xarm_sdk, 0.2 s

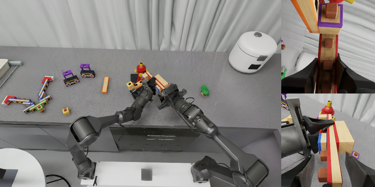R 313 -101 188, 78 40 -49, 53 -83 17, 54. L 398 -52 169, 88 -48 3, 12 27 96, 31. Camera -145 11 870, 55 1 -83, 3 -100 0
right.set_servo_cartesian([312.7, -100.8, 187.7, 160.7, -58.6, 49.4])
right.set_gripper_position(462)
left.set_servo_cartesian([398.1, -51.5, 169.1, 88.4, 17.1, 61.1])
left.set_gripper_position(266)

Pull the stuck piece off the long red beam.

right.set_servo_cartesian([314.0, -96.7, 193.3, 160.8, -60.2, 49.9])
right.set_gripper_position(474)
left.set_servo_cartesian([397.8, -51.4, 169.1, 88.4, 17.2, 61.1])
left.set_gripper_position(0)
